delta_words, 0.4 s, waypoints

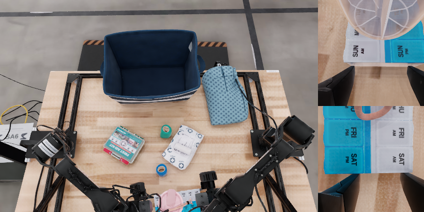R 163 959 60, -32 95 5, -14 -10 99, 44. L -41 967 25, 65 75 10, 13 2 -99, 58. Camera 1015, -1 90 43, 100 1 0

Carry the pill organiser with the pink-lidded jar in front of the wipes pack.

R left 8 down 3 near 5 tipnear 1 cw 2 tipleft 2 close 1 L right 10 down 1 away 4 tipnear 1 cw 1 tipright 2 close 1
